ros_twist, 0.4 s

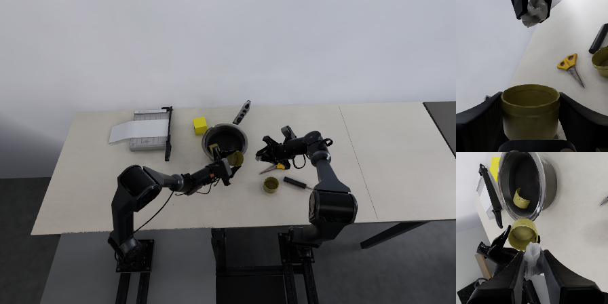R 299 -186 210, 29 69 -67, -34 -58 -74, 22. L 321 -86 152, 55 -80 -24, -67 -25 -70, 61. Camera -191 -31 1031, 53 -3 -85, -5 -100 0

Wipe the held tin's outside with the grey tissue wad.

right_twist: {linear: {x: 0.007, y: 0.051, z: -0.020}, angular: {x: 0.17, y: 0.22, z: -0.05}}
right_gripper: {position: 0.000}
left_twist: {linear: {x: 0.000, y: 0.000, z: 0.000}, angular: {x: 0.00, y: 0.00, z: 0.00}}
left_gripper: {position: 0.021}
